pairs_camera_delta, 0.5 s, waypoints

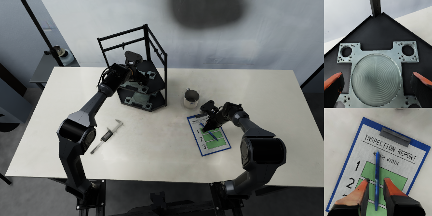R 240 85 938, -16 33 93, 80 -51 32, 23. L -125 -162 922, 17 -12 98, 93 34 -12, 99. Camera 920, -2 -52 -86

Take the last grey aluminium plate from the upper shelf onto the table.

R: position x=+0 y=+0 z=+0 grip=+1 | L: position x=+3 y=-2 z=+6 rotation rx=-1.2 ry=-1.2 rz=+1.0 grip=+1
